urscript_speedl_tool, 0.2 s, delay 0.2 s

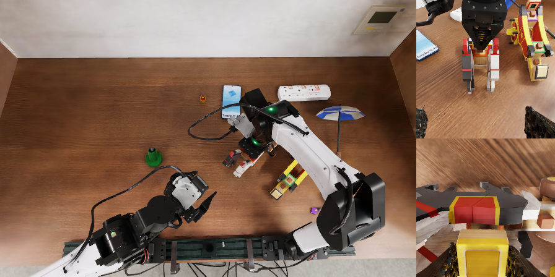R 149 738 281, -3 100 6, 74 -2 68, 31. L -4 656 147, 67 41 61, 67 1 -74, 74. Camera 860, 1 92 39, 100 -1 0

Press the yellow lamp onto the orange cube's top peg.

speedl(in_tool([-0.004, 0.008, -0.002, -0.04, 0.00, 0.00]), a=5) # right
rq_move(255) # right
speedl(in_tool([0.000, 0.000, 0.000, 0.00, 0.00, 0.00]), a=5) # left
rq_move(54) # left
